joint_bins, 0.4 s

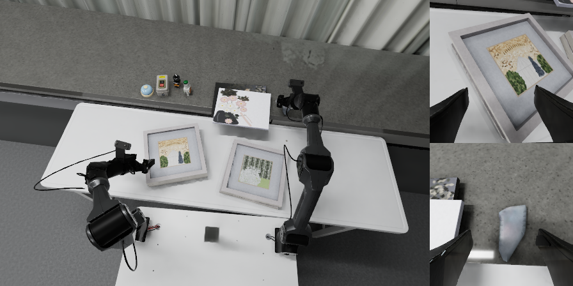R joints 0 124 -114 1 45 -1, 571 -305 158, 62 1 -78, -3 -100 -3, 76. L joints 41 70 -29 -55 55 81, 246 303 131, 60 -37 -71, -28 -93 24, 85. Camera -110 6 1001, 46 1 -89, 7 -100 2

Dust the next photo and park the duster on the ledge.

126 132 125 127 127 129 191 128 128 128 128 128 128 218
